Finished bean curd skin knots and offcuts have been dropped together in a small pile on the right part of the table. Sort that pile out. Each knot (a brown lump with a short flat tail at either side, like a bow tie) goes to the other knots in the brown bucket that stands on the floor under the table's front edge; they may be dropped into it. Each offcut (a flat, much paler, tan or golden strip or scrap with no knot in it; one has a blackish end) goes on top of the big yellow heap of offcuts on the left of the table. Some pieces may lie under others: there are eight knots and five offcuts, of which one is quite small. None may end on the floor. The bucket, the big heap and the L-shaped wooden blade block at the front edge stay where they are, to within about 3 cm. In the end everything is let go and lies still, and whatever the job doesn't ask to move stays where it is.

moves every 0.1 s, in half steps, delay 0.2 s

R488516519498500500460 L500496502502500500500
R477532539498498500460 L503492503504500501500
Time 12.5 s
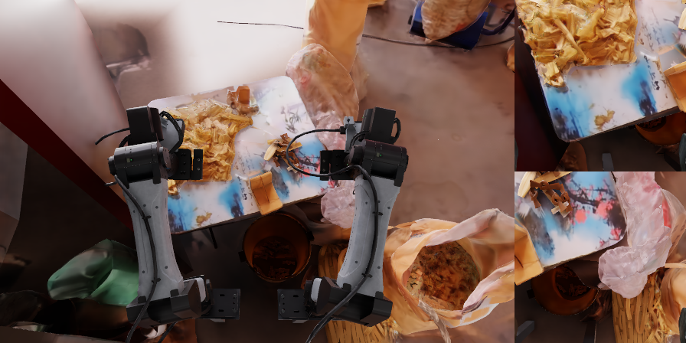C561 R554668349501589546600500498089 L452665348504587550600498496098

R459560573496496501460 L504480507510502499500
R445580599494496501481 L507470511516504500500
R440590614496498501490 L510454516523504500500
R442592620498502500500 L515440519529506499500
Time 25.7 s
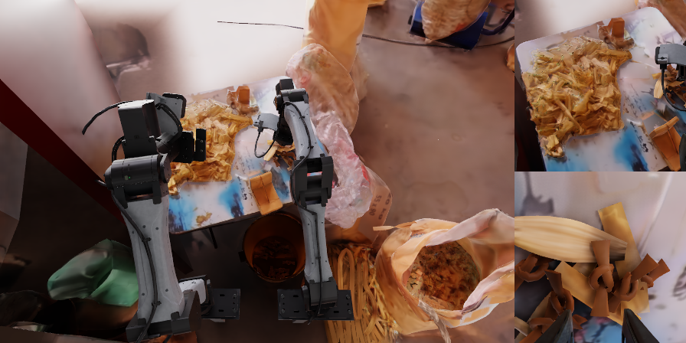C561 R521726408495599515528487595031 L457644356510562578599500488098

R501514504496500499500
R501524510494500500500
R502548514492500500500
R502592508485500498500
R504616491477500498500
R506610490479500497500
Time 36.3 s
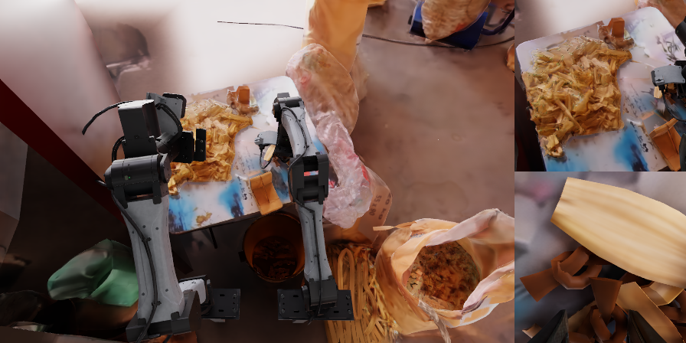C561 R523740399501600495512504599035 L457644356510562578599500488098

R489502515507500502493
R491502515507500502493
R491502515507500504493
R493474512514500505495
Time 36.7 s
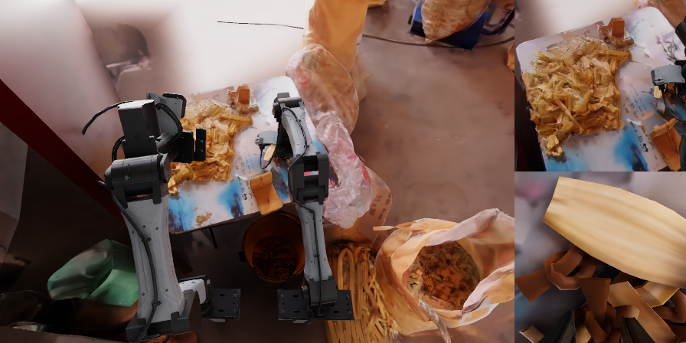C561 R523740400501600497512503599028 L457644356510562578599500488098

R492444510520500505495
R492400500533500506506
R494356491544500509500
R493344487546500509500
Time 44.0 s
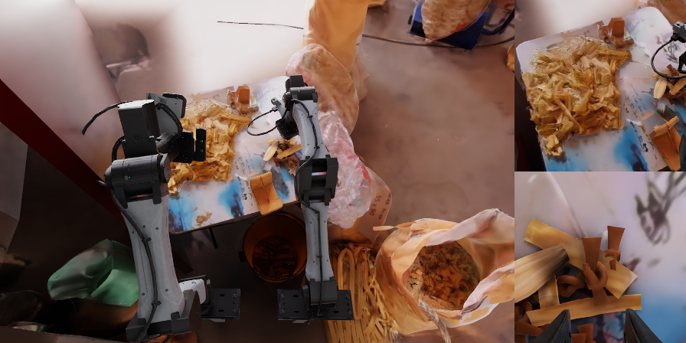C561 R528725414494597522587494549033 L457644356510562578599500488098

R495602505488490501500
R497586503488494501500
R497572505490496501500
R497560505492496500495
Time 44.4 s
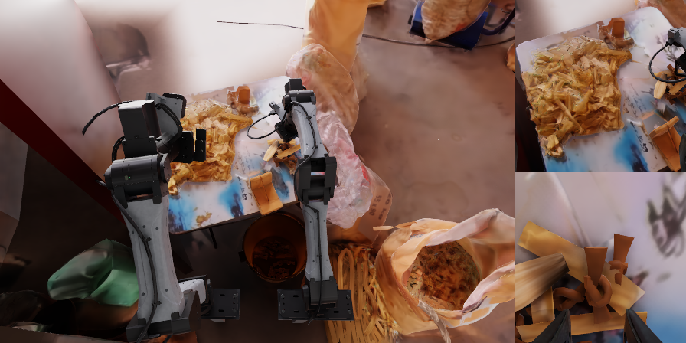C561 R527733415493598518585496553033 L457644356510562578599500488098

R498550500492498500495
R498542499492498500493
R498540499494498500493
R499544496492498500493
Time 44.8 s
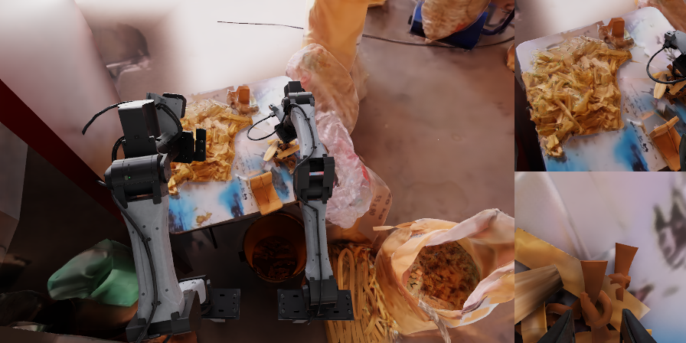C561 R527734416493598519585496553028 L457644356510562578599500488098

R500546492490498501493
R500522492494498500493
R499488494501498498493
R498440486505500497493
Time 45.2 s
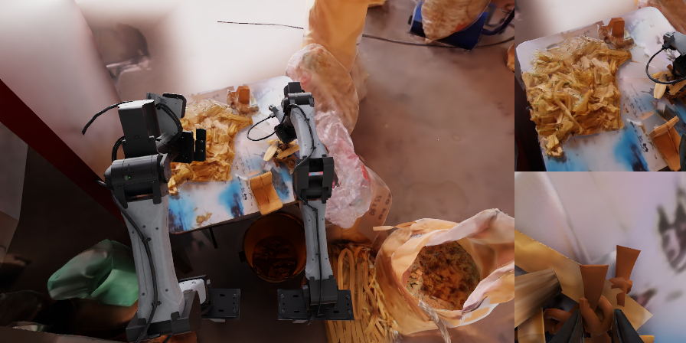C561 R527738415493598516585497553018 L457644356510562578599500488098

R498406476507500494495
R500382459508500492495
R495368448514502490506
R493382448515502492500
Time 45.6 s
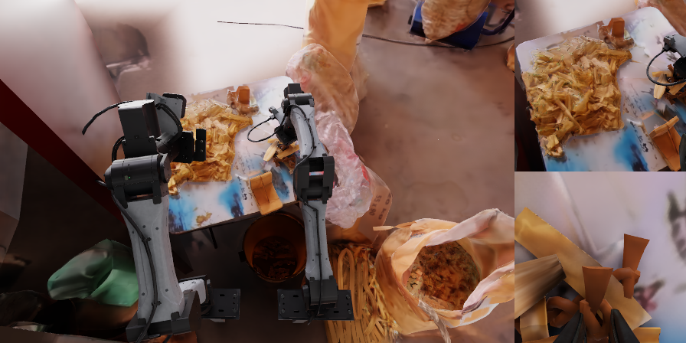C561 R527733412494599515585497553016 L457644356510562578599500488098

R489404466519502493500
R494438493517502496500
R499466502513504495500
R500476508511504495500
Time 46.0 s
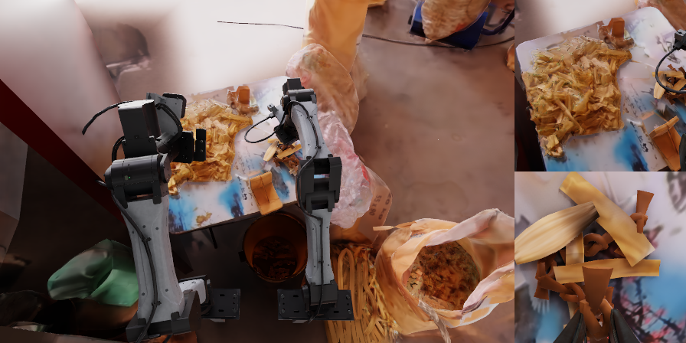C561 R526720403496598517584494554016 L457644356510562578599500488098

R500476506510504498500
R497474505510502498500
R497472505510502498500
R497472505508502498500
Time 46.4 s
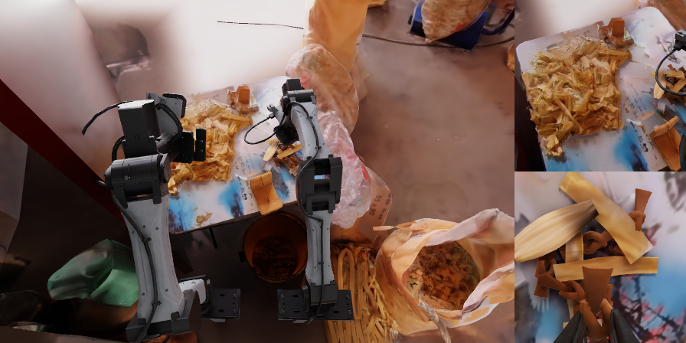C561 R527721404497598518584493554016 L457644356510562578599500488098

R497472505508502500500
R499480504
R501488504
hold
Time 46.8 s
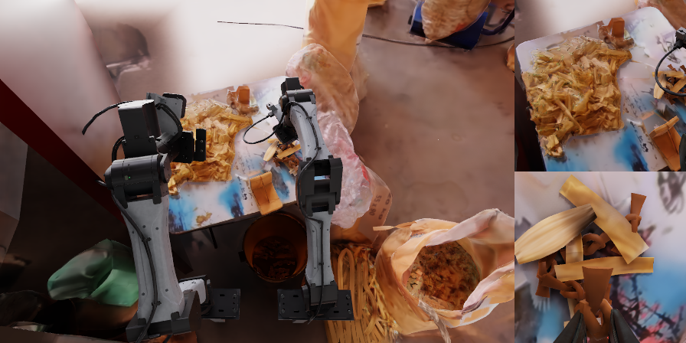C561 R526718404498598521584490553016 L457644356510562578599500488098

R502506500
R502506500
R500506500
R501506498
R501506498
R501506498
R501504498
hold
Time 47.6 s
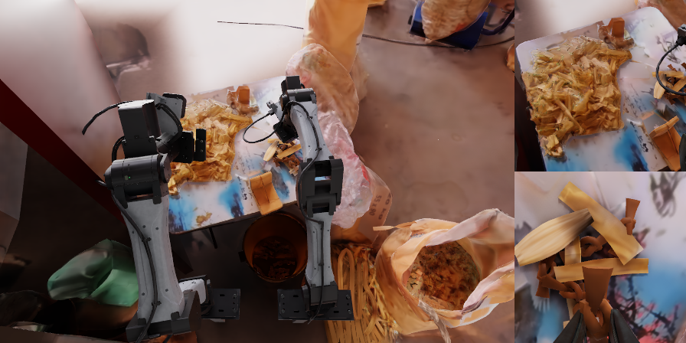C561 R526717404498598522584490553016 L457644356510562578599500488098

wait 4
R500496475500494498500
R499492449498488499500
R496484404497478497500
R491468383501468496500
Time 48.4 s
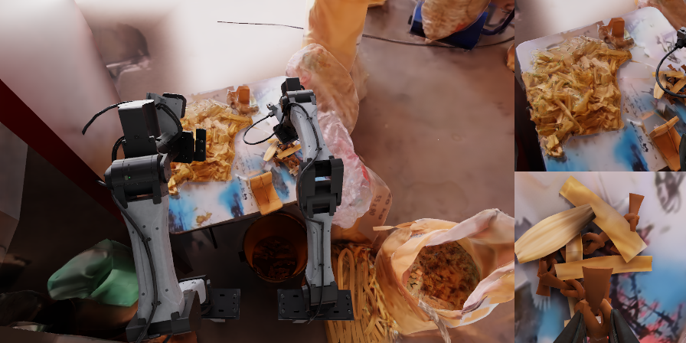C561 R527719400498598518584492554016 L457644356510562578599500488098

R487468369503460497500
R483476368505456497500
R481494371503456497500
R483506368501456496500
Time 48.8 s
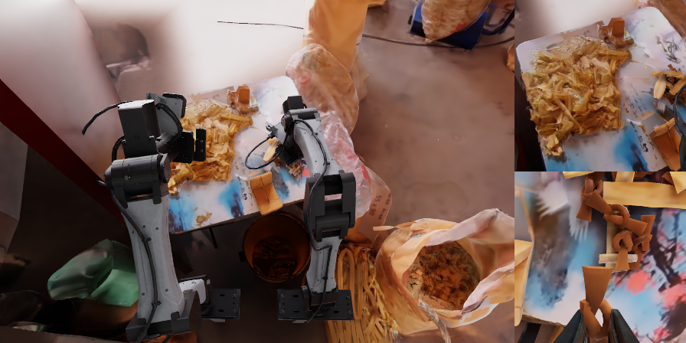C561 R526715373498599515574491567016 L457644356510562578599500488098

R483514368499456496500
R484516366497456497500
R487520375497458495500
R489524383497460495500
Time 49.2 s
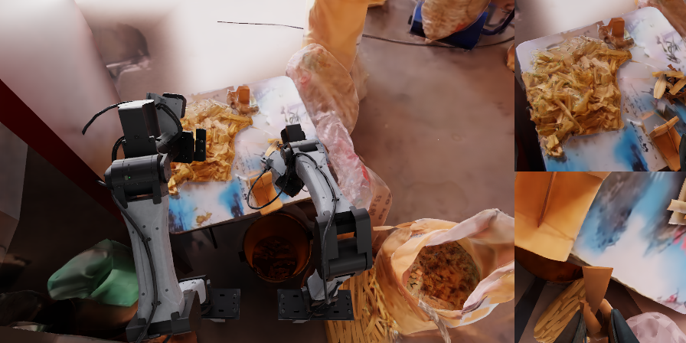C561 R525717352497599514561491579016 L457644356510562578599500488098

R490522414497468497500
R495518439497476497500
R497510474497486497518
R497506488497490497518
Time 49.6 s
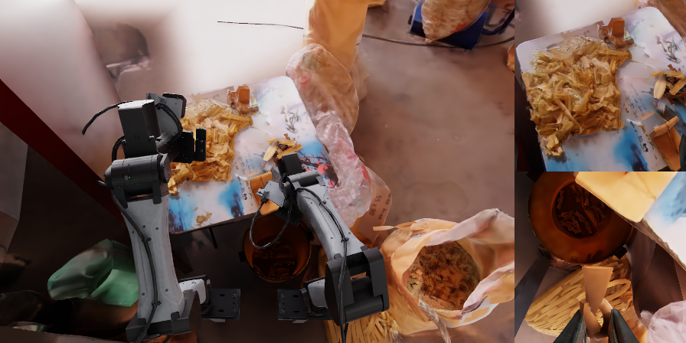C561 R523719336496599513547490588016 L457644356510562578599500488098

R497504495497494497511
R499504496495494497500
R499504496495496497500
R499504496496496499500
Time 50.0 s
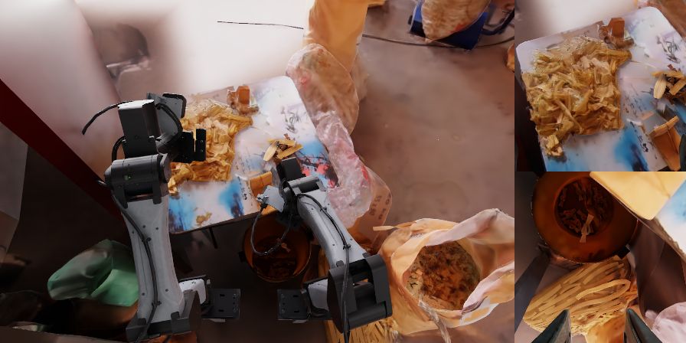C561 R523719335496599513545490589033 L457644356510562578599500488098

R500504498
R498504499
R498504499
hold
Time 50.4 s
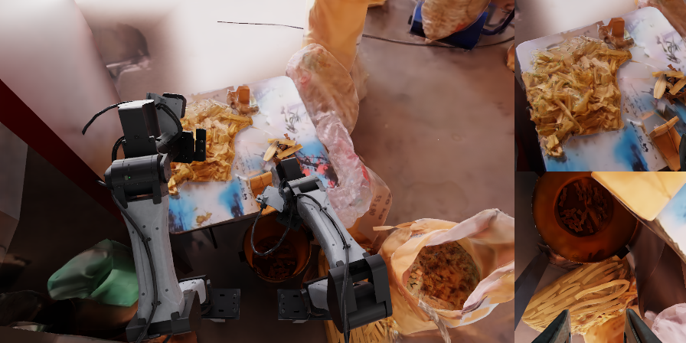C561 R523720335497599512544490589033 L457644356510562578599500488098

hold
hold
R499492529500492498500
R500484556498484499500
R503478607497472497500
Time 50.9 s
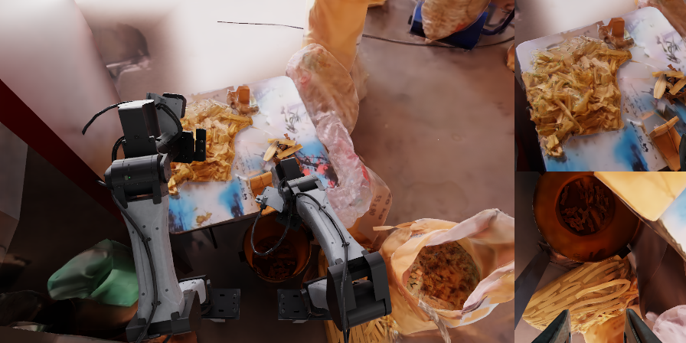C561 R523720335497599511543491590033 L457644356510562578599500488098

R507478639495464497500
R509488655493458496500
R509498655491452496500
R508510645488450495500
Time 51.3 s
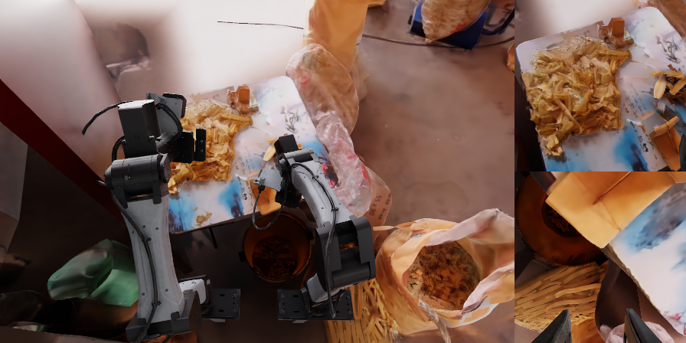C561 R522718357498600509529492595033 L457644356510562578599500488098

R511518640486448495500
R512532621484452496500
R514542604484454494500
R518542562483464496500
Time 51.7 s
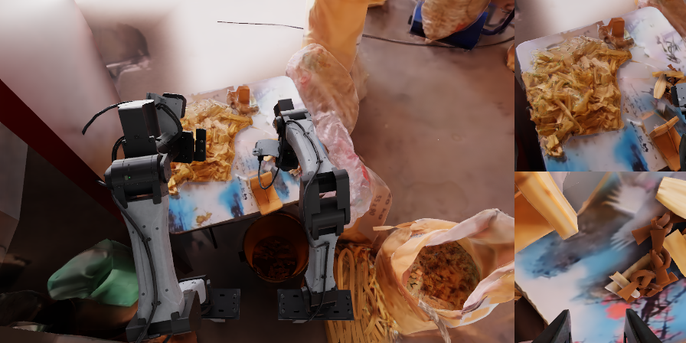C561 R521720386498600508505492600033 L457644356510562578599500488098

R518534530483474496500
R520520497484484496500
R517508485487492497500
R516504481489498499500
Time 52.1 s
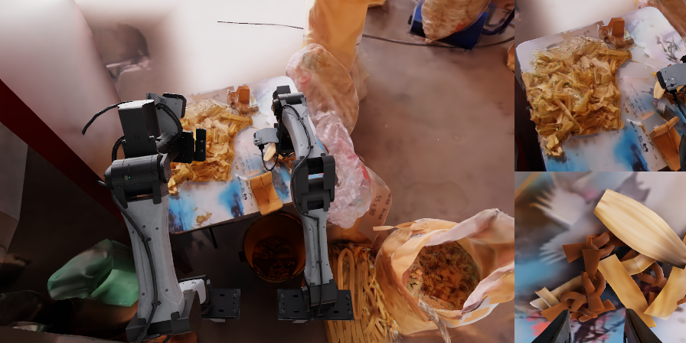C561 R521727397499600504489496599033 L457644356510562578599500488098

R515502486493500498500
R514504490494502500500
R515504492496502499500
R515504492
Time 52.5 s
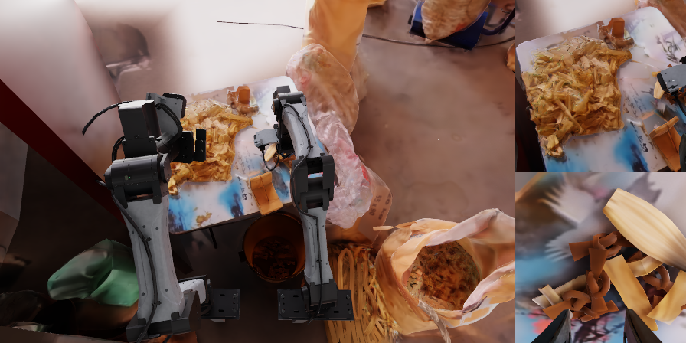C561 R521727396499600502487498599033 L457644356510562578599500488098

R511502493
R505502495
R500502494
R499502496
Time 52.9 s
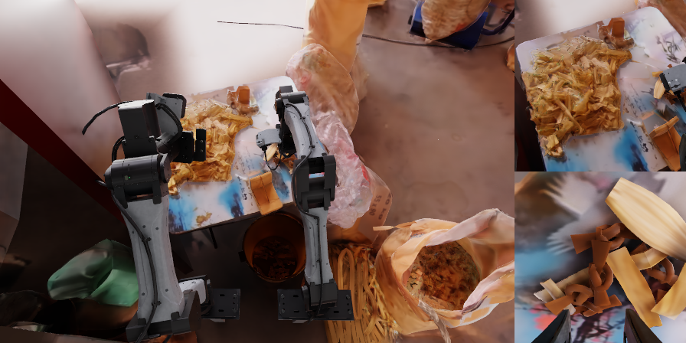C561 R523727395500600501488499599033 L457644356510562578599500488098

hold
hold
hold
R500512502
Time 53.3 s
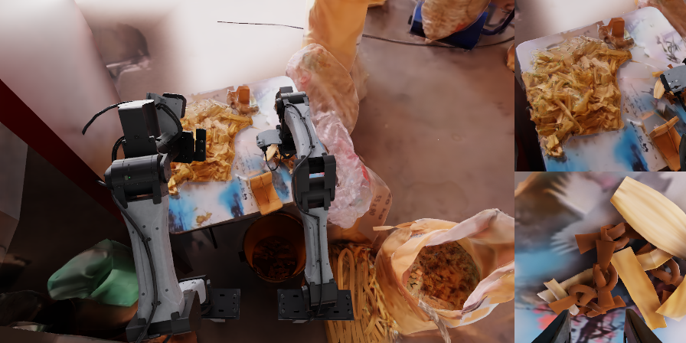C561 R523727395500600500488500599033 L457644356510562578599500488098

R504524507500502500500
R505546513
R505560521
R507568519
R505566519
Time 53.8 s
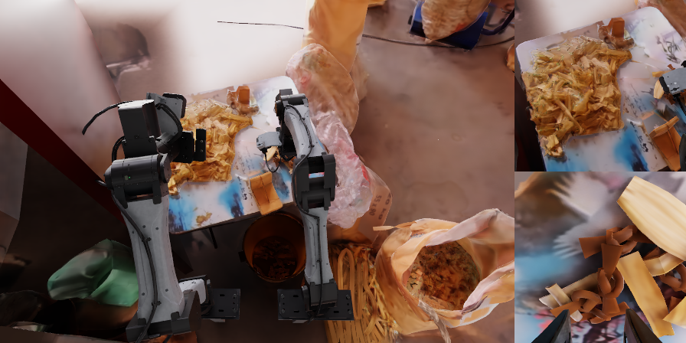C561 R523731394500600498488502599033 L457644356510562578599500488098

R504548522506502500500
R502534522506502500500
R501524518506502500495
R502524514504502499495
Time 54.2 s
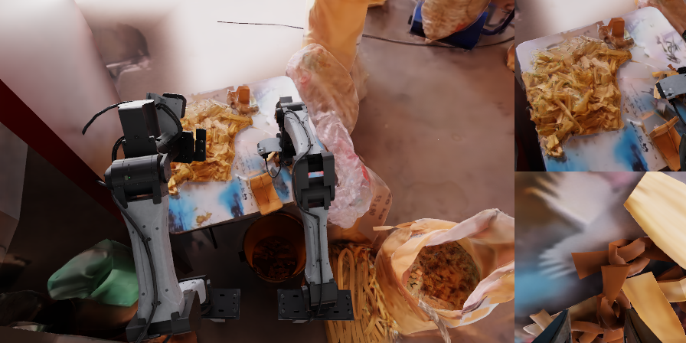C561 R524738395500600498488502599033 L457644356510562578599500488098

R502518510502502500493
R502512510502502500493
R502512510502502500493
R502512510502502500493
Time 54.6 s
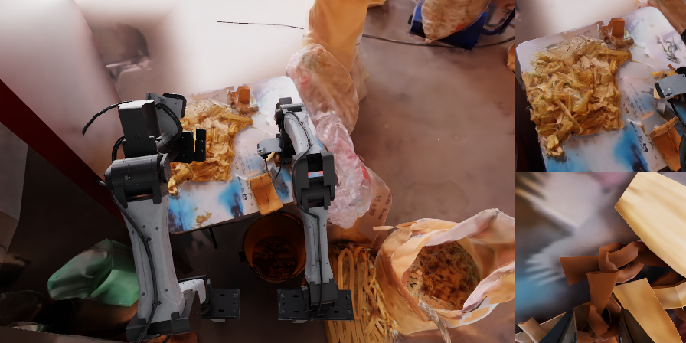C561 R524739395500600499488501599024 L457644356510562578599500488098

R502492508506502500493
R502468508513502503493
R501436504521502503493
R499402502528502505495
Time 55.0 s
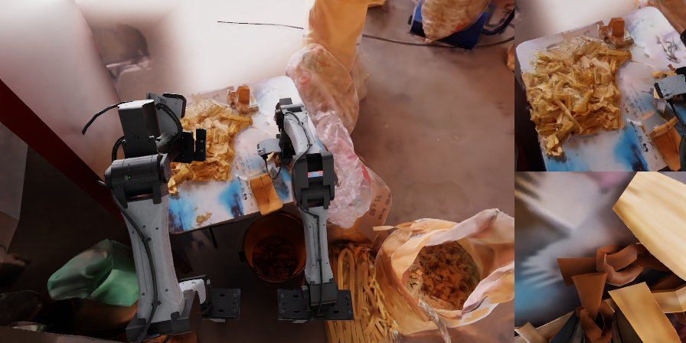C561 R524740395500600499488501599019 L457644356510562578599500488098

R498374499534502506506
R494356501541502506500
R494374500536502505500
R492402500530502505500
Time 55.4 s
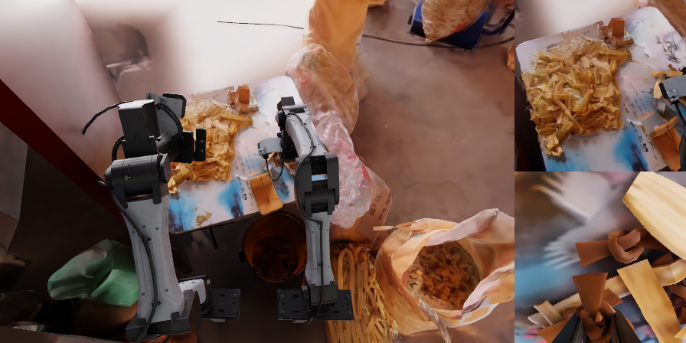C561 R524730393499600509488491599018 L457644356510562578599500488098

R494440501519502503500
R497466503511502503500
R495472505509502502500
R495470505509502502500
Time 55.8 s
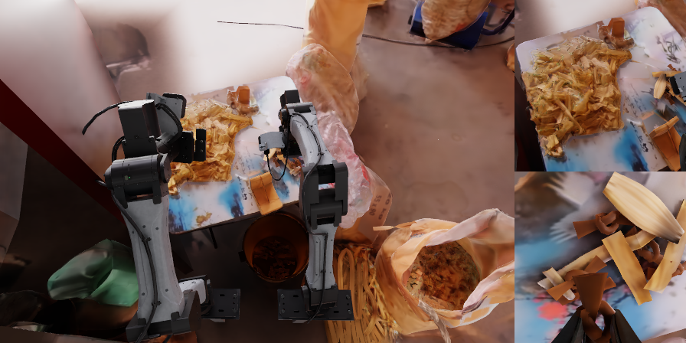C561 R524721393498598518489482598018 L457644356510562578599500488098

R493470506509502502500
R495470505509502502500
R495470505509502502500
R495472505509500502500
R495478505509500502500
R497488503
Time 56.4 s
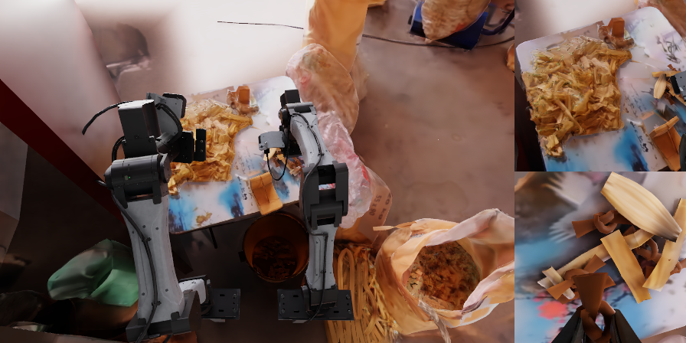C561 R524719393497598520490480598018 L457644356510562578599500488098

hold
R497508497
R497510497
R497510497
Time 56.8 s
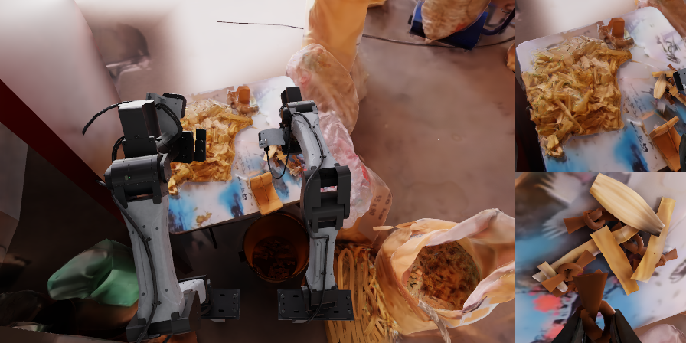C561 R524716393497597523490477597018 L457644356510562578599500488098

R497506497
R498506499
R500504498
hold
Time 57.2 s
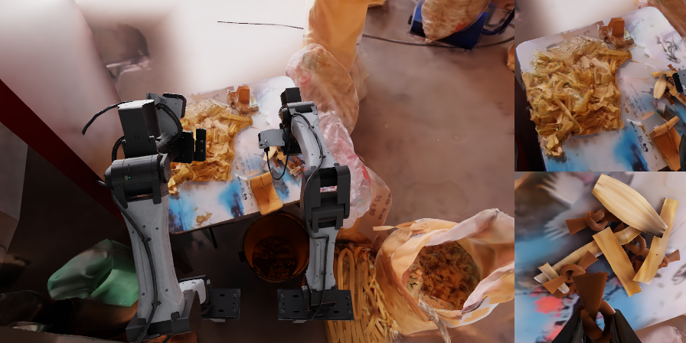C561 R524717393497598522490478597018 L457644356510562578599500488098

hold
R499498471496504501500
R498494445494506501500
R497486400495512503500
R494472371497518505500
R494470357499522504500
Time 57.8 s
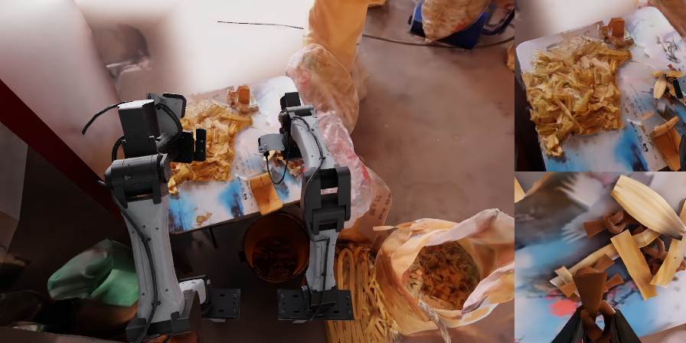C561 R524719385497598517492482598018 L457644356510562578599500488098

R493478359499524504500
R495498361497526505500
R497514360493526504500
R499522368493526504500
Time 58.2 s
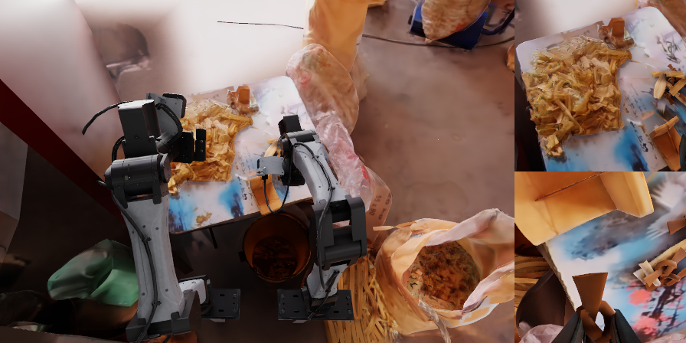C561 R522715359497599515502485599018 L457644356510562578599500488098

R498524381495524503500
R499520416497520503500
R498514445499516502500
R498508478500512502518
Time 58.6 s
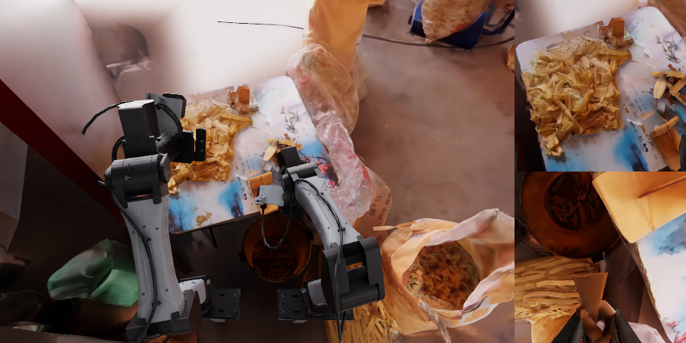C561 R522719338497599512511489599018 L457644356510562578599500488098

R499504490500508502518
R500502500500506502512
hold
hold
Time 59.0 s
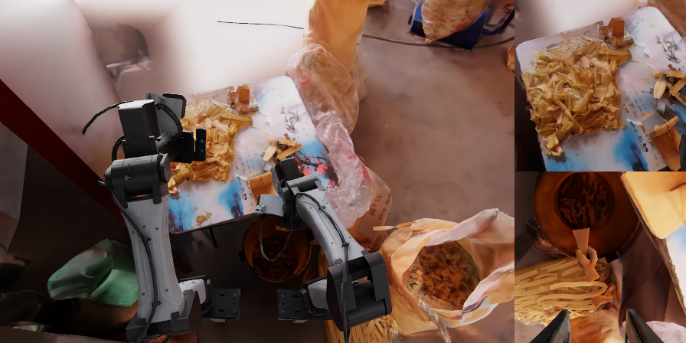C561 R522720335497599512516489598035 L457644356510562578599500488098

hold
hold
hold
hold
